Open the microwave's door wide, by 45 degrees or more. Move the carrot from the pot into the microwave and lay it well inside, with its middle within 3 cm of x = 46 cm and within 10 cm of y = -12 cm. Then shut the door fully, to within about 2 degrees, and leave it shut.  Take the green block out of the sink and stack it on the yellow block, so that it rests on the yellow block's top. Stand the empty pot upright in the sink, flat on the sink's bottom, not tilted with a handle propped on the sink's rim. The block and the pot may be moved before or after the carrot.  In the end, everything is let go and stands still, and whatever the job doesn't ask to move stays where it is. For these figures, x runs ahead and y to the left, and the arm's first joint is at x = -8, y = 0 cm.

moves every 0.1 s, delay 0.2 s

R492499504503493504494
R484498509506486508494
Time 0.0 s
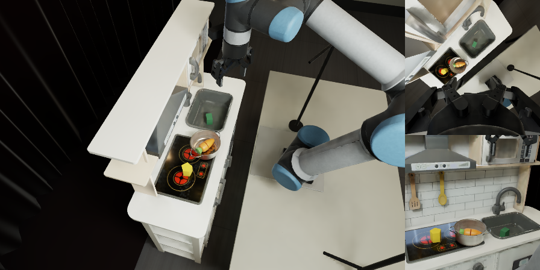C555 R524655413498600500585502553085

R473499516510476513468
R469500520511471514473
R462500521512468516461
R460499520512468516476
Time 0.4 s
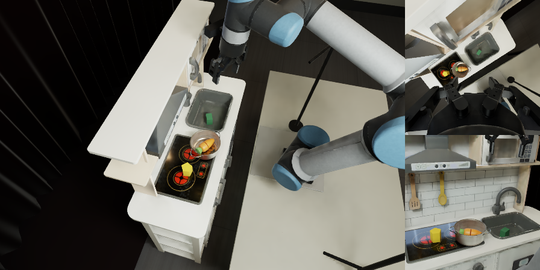C555 R515654418483598508568505573064

R456500513511472514488
R456500508509476511500
R463503504506484506500
R472505504504488504500
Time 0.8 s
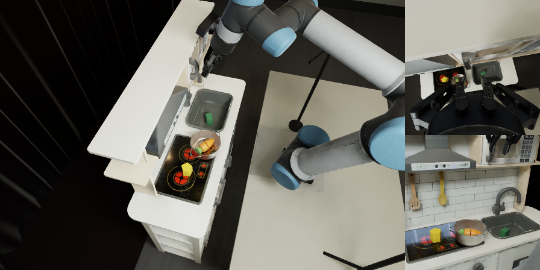C555 R498652424461591512534502594040

R486506502502494501500
R494504500
R500504499
R500503499
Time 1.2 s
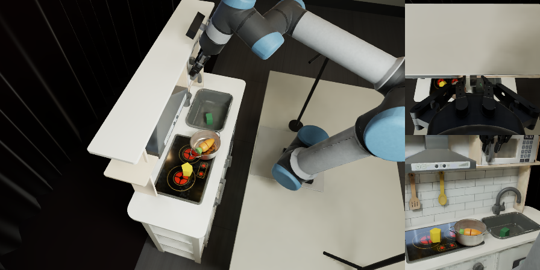C555 R492653425457590512527500596040

R500503499
R500503499
R500503499
R500502499
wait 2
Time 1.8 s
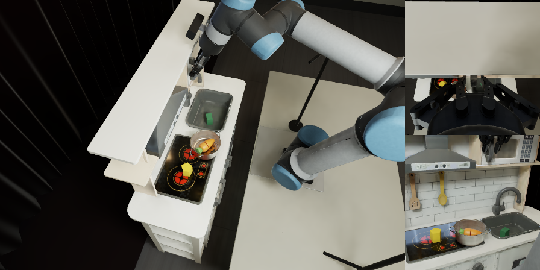C555 R492653425458590512527500596040

hold
R501501500500501500482
R502501499500501500482
R502501499500500500471
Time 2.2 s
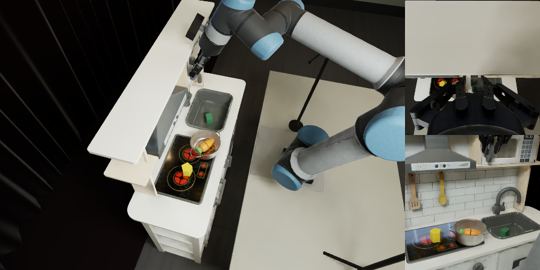C555 R492654425458590511527500596039

R501499499500500500485
R501499500500500500479
R501499499500500500487
R508498498500496501487
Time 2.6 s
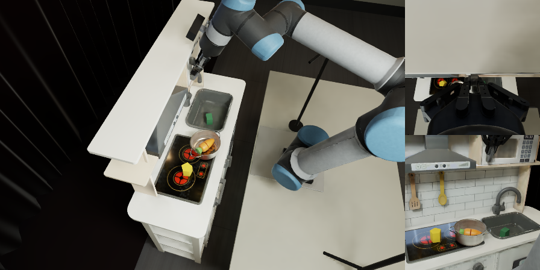C555 R493654425458590512528500596013

R515498497500492501487
R528498496499486501490
R536497496499483500490
R545497499499479500490
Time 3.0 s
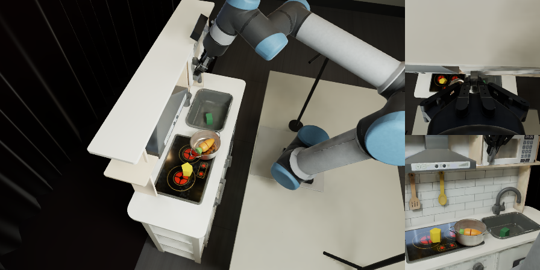C555 R498654424457590508519501598013

R548497501500477501490
R550497505499476501490
R550497509499476501490
R549497513499476501490
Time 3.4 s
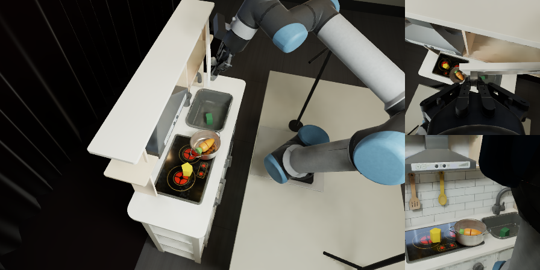C555 R515653424456590495491502600013

R548497516500476501490
R546497520499476501490
R545497523499476500490
R543497527499476500490
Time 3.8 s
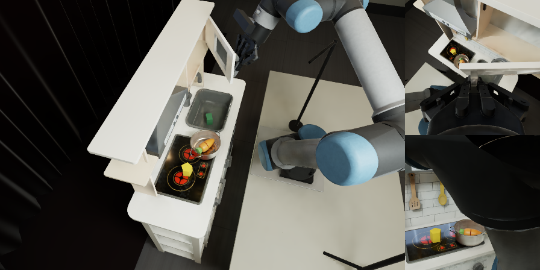C555 R532653430459589481462503592013

R542497529500476500490
R539497532499476500490
R536497534499476500490
R530497533499479499490
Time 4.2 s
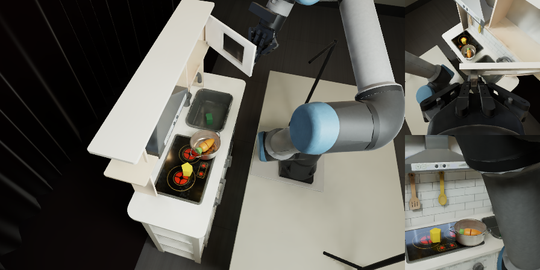C555 R547652440467589468436503577013

R526497531500481500490
R520498525500486500490
R516498521500488500490
R509498511500494499525
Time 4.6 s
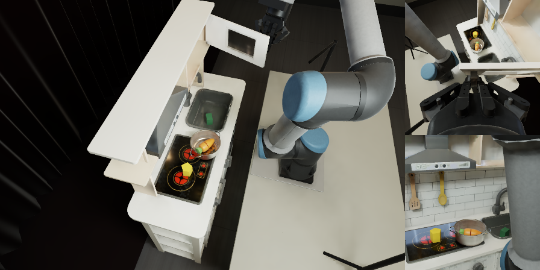C555 R556652452475588460419504558013

R506497505500497499525
R503497500500500499525
R502497500500500499516
R502499500500500499505
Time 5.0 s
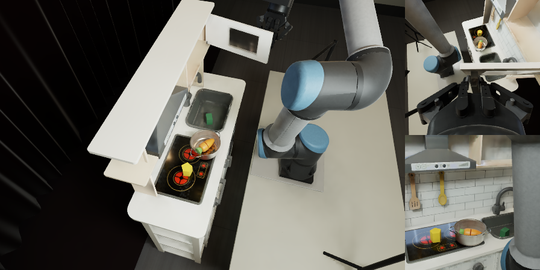C555 R558651454477588459416504554033

hold
hold
hold
hold
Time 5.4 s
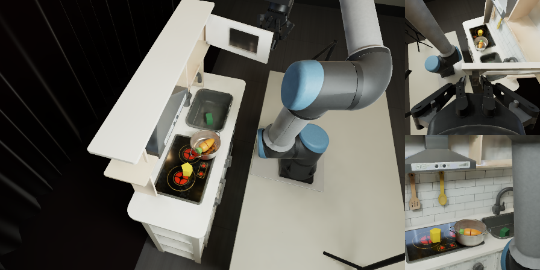C555 R558651454478588458416505554038

R505493508501502500500
R511487517502503499500
R512477526503505498500
R508472529503505498500
R492459528504506498500
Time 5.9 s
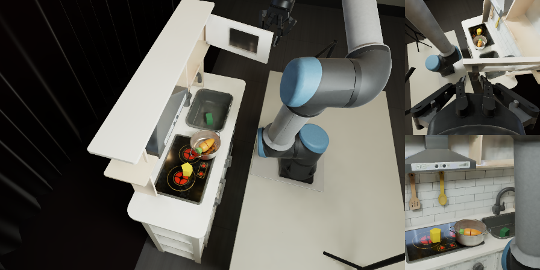C555 R561647459478589461418504557038

R478450526504506497500
R457452506504506497500
R446460488504505497500
R442481463504504498500
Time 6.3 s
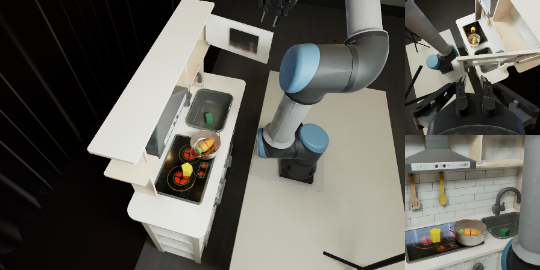C555 R555631468479592467422504563038

R445495452504504498500
R453517442502504499500
R459526441502503499500
R466539442501503499500
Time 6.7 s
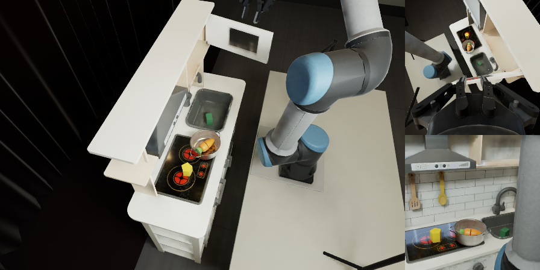C555 R535627452480594473426503567038

R469543443502503499500
R472551447501503499505
R474554449501502499505
R475559454500502499506
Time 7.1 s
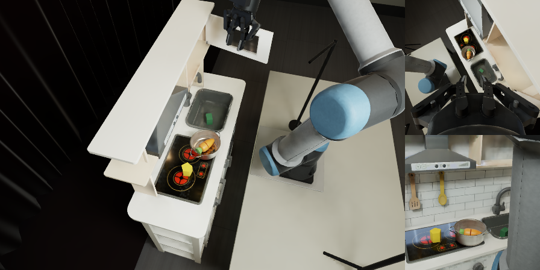C555 R524642432480595475429503570038

R476561456500503500500
R478565462
R479567464500503501500
R481567469
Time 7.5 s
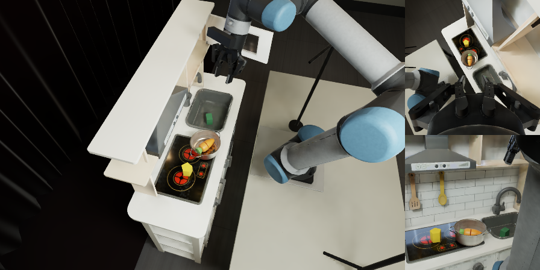C555 R515664417480595476431503572044

R483566472499503502500
R487561477499502502500
R489557479498502503500
R492552481498501503500
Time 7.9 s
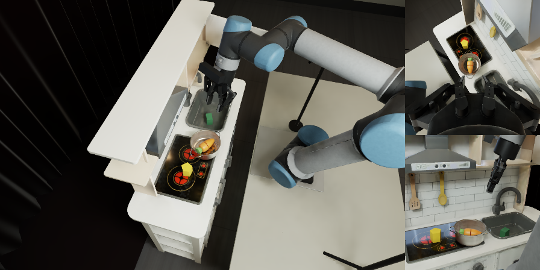C555 R509688407477595477433502574044

R494552482498502504500
R497544485499502503500
R499536487499502503500
R500520492
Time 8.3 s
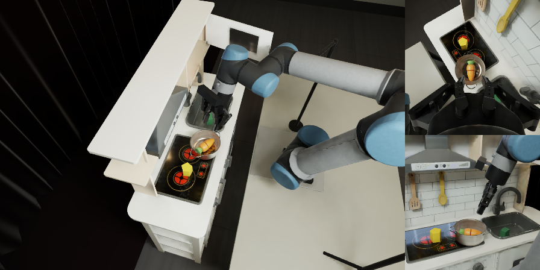C555 R506706401473593476435500576044

R501510495
R500502498
R500501498
R500501498
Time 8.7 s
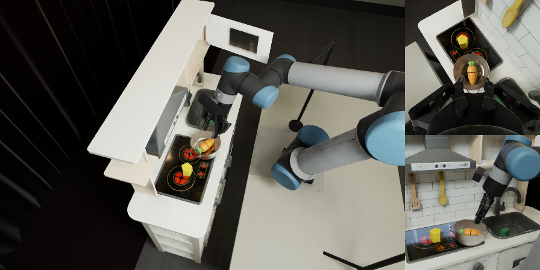C555 R506711399471593476435500576044

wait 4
R496514495500498500500
R491527490
R489535488
R490533490500499499500
R493527493
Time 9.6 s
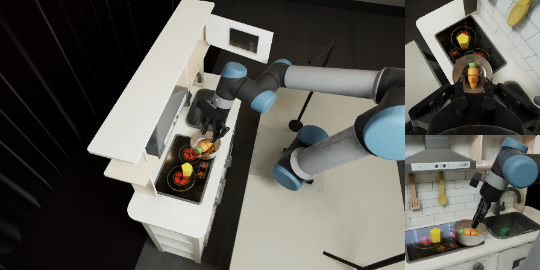C555 R503718397471593475434500575044

R495522494
R498511497
R499505499
hold
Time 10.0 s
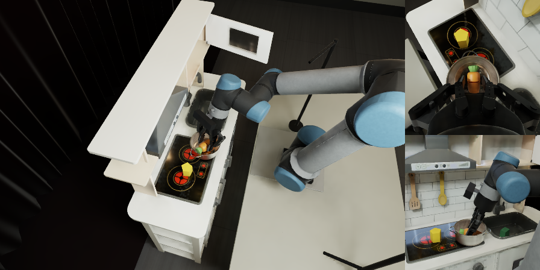C555 R501726394472593475433500575044

hold
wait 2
R500500501500500500460
R500501500500500500460
R500501500500500500460
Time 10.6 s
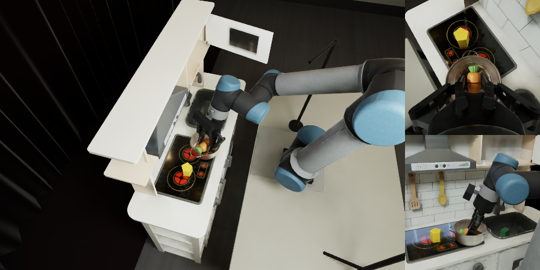C555 R501726394473593475433501575044

R500501500500500500466
R501492500500501501467
R501484500500502502467
R500480500500505505490
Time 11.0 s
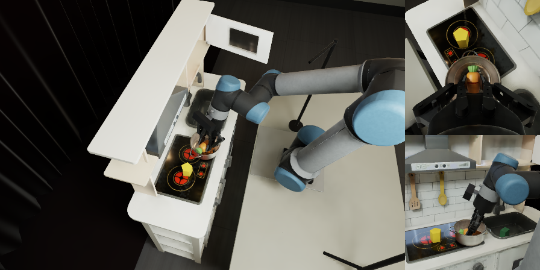C555 R501726394472593475434500575033

R498482500500507507490
R498485500500508509490
R498486500500508510490
R498487500501509510490
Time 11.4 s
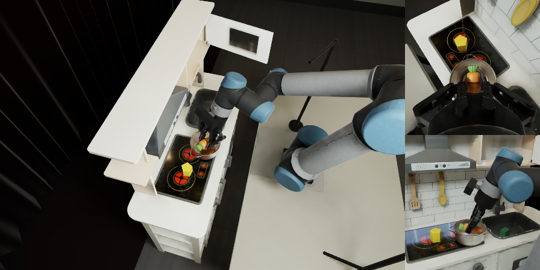C555 R501719394464590477439495579033

R498486500501510510490
R498485499501511511490
R498484499501512513490
R497481500501516517490
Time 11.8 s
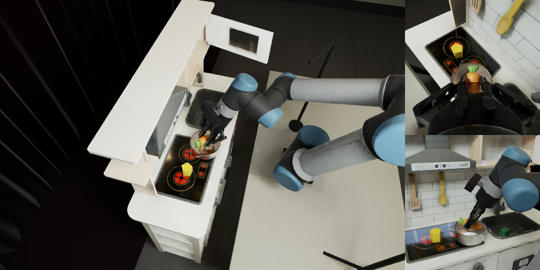C555 R500714394450585484450487586033

R497479502501519519490
R499477505501520521490
R500477507501520520490
R502475512501521521490
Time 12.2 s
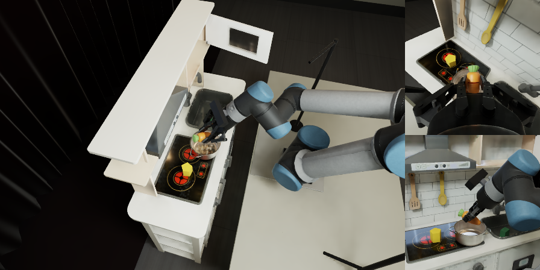C555 R499707395430572498474477594033

R503473515501522521490
R507469522501522521490
R509467526501522521490
R512462534500523521490
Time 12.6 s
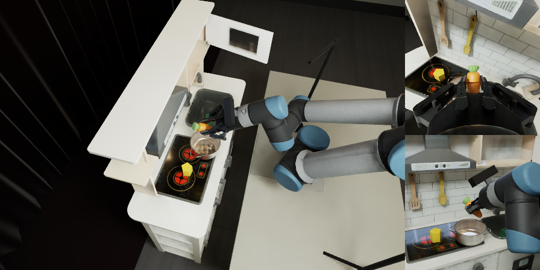C555 R500696400416551520506473596033

R513460539500523522490
R515455546499523522490
R515454550498523522490
R514451554496522521490
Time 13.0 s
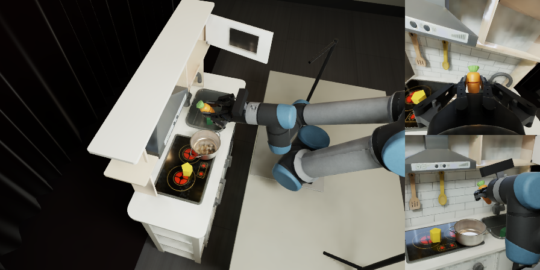C555 R504682414415527545540479589033

R512451556496520521490
R507451557494519520490
R502453556493518520490
R493461548491516518490
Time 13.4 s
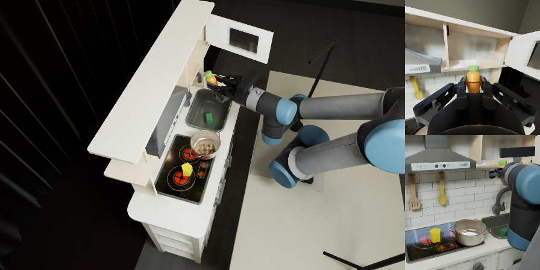C555 R509664434425508565565497576033

R487469540490514516490
R482481526490510512490
R481487518491507509490
R488495507495503505490
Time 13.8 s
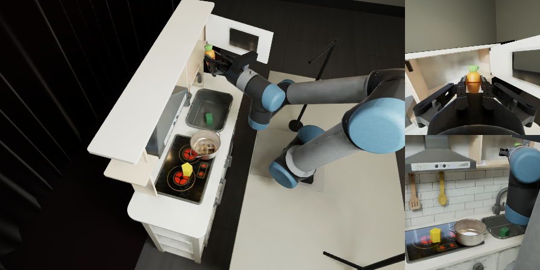C555 R505652449437503577576520561033

R494497503498501502490
hold
hold
hold
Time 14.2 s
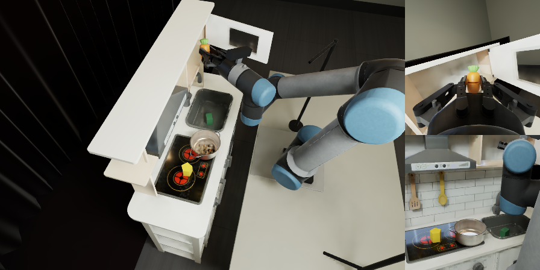C555 R502651451439504579577526558033

hold
R487499500497501501490
R474499500494501503490
R463502505492502505490
R463505510491502506490
R469508509489502505490
R477508505487502504490
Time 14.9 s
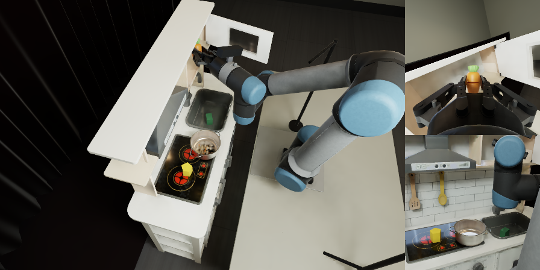C555 R492652453440508580577535554033

R487508498487502502490
R491507494487502501490
R495505493490502500490
R497502496493503500490
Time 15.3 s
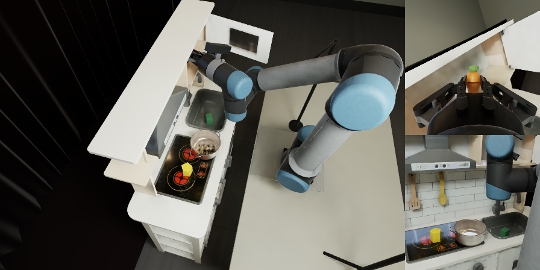C555 R485655453442519579577545546033

R499500499497502500517
R500499499499501500517
R500498499500500500517
R500498499500500500513
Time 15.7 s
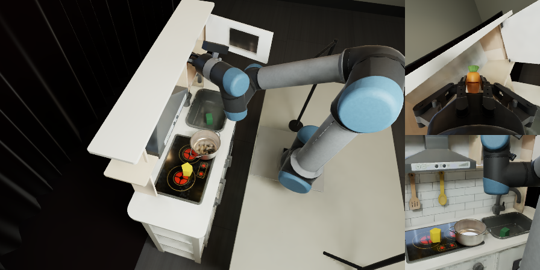C555 R484656452444524579578548541038

hold
hold
hold
hold
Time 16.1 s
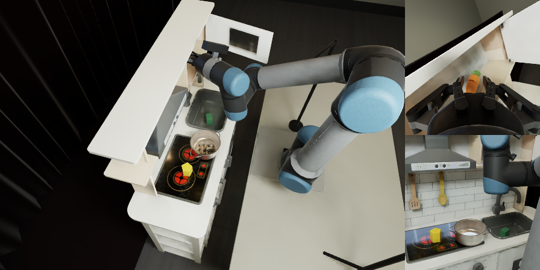C555 R484655452444524579578548541050

R507500499502498492500
R513501498504496484500
R526502502505495474500
R533503507505495471500
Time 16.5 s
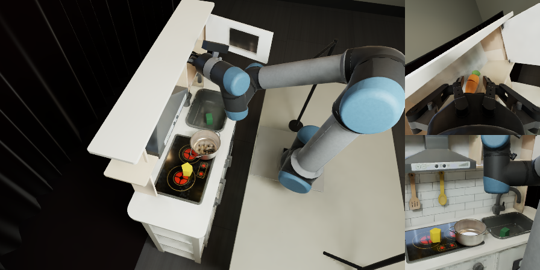C555 R486655452444527578580540544050

R540499512504495469500
R541496513503494470500
R540486513501493470494
R539479511499491471494
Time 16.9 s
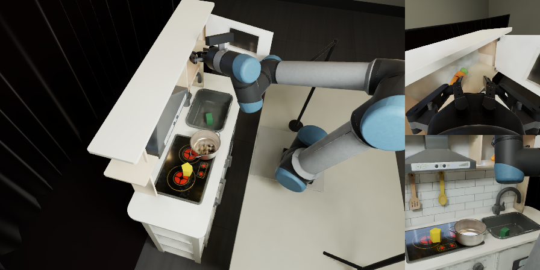C555 R499655455452543577586506551050

R537463508495486472477
R536453506491482472483
R535444505486477476468
R536444505484475479481
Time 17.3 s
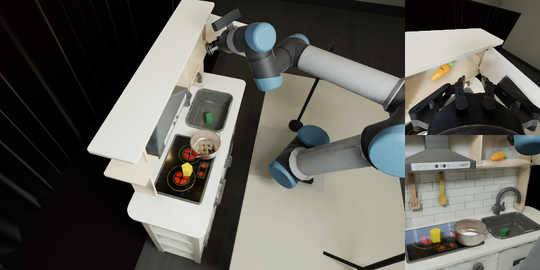C555 R513643458459563567574480564030

R542453508483474484473
R546462511483473486487
R554484518484473488489
R559497523484473489500
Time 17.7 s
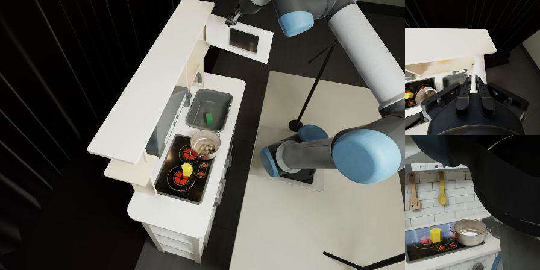C555 R527626460460583538544482588001

R554519522487475491500
R545528518489478493500
R525535508492482496499
R514533503493486497499
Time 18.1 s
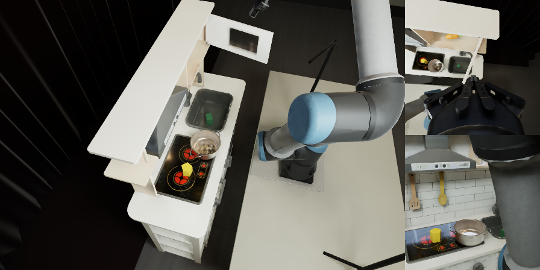C555 R546629466463592510512494599001

R503521499495492498499
R502511500498497499499
R500503501
R500502501
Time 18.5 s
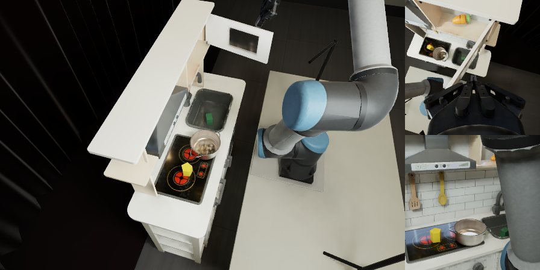C555 R550637467465594500500500600001

hold
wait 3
R496501492499501500499
R493501483499502500499
R485501470500504500499
